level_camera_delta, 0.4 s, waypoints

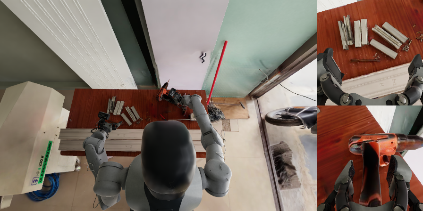R 56 1172 514, -80 46 40, 45 0 89, 62. L -342 1046 287, 20 57 79, 96 2 -26, 121. Camera 1237, -2 94 35, 100 2 0

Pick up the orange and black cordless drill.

R495523503500499498499
